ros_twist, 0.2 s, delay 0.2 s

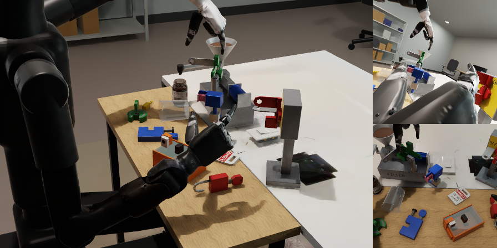R 403 -187 222, 53 78 32, 70 -62 35, 97, tips 18 62 173, 19 170 183, 6 91 124, -9 97 116, -31 110 118. L 528 109 273, -27 6 -96, 85 -46 -27, 92, tips -15 71 164, -15 176 166, -3 111 116, 11 112 111, 34 113 109. Camera -107 -1126 768, 37 79 -48, 91 -42 0

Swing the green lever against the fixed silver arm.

right_twist: {linear: {x: 0.000, y: 0.000, z: 0.000}, angular: {x: 0.00, y: 0.00, z: 0.00}}
right_gripper: {position: 0.097}
right_thumb: {thumb_x: 0.000, thumb_y: 0.000, thumb_z: 0.000}
right_index: {index_x: 0.000, index_y: 0.000, index_z: 0.000}
right_middle: {middle_x: 0.000, middle_y: 0.000, middle_z: 0.000}
right_ring: {ring_x: 0.000, ring_y: 0.000, ring_z: 0.000}
right_little: {little_x: 0.000, little_y: 0.000, little_z: 0.000}
left_twist: {linear: {x: -0.002, y: -0.007, z: -0.014}, angular: {x: 0.09, y: 0.09, z: -0.03}}
left_gripper: {position: 0.089}
left_thumb: {thumb_x: 0.000, thumb_y: 0.000, thumb_z: 0.000}
left_index: {index_x: 0.000, index_y: 0.000, index_z: 0.000}
left_middle: {middle_x: 0.000, middle_y: 0.000, middle_z: 0.000}
left_ring: {ring_x: 0.000, ring_y: 0.000, ring_z: 0.000}
left_little: {little_x: 0.000, little_y: 0.000, little_z: 0.000}
